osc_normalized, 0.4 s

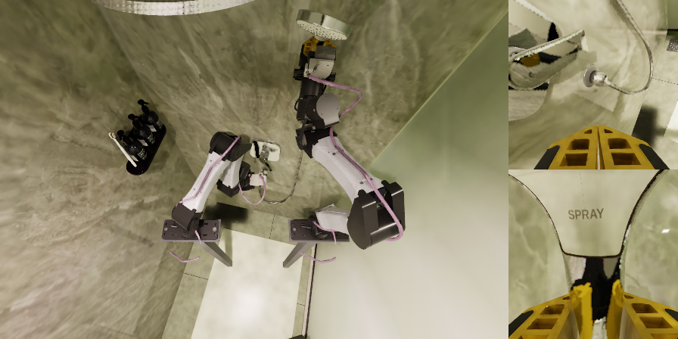R 348 -167 486, 82 -13 56, -17 -99 1, 28. L 312 10 -199, 53 -45 -72, -83 -13 -54, 0. Camera -195 -18 856, 46 2 -89, 1 -100 -2

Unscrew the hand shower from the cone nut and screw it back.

[-0.002, -0.002, 0.002, -0.005, -0.010, 0.004, 1.00, -0.010, 0.007, -0.010, 0.002, 0.012, 0.000, 1.00]
